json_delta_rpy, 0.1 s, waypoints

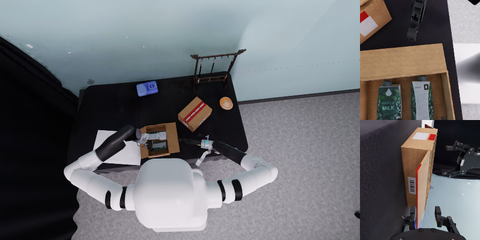R 316 -56 72, 26 95 -19, -3 20 98, 35. L 300 133 107, 1 -31 -95, -100 -1 -1, 70. Camera 31 -42 1264, 34 -1 -94, -6 -100 -1

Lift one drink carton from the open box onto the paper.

{"right": {"position": {"x": 0.1, "y": 2.0, "z": 0.0}, "grip": 1.00}, "left": {"position": {"x": -0.1, "y": -2.0, "z": -2.0}, "rotation": {"roll": 0.3, "pitch": 0.2, "yaw": -0.3}}}
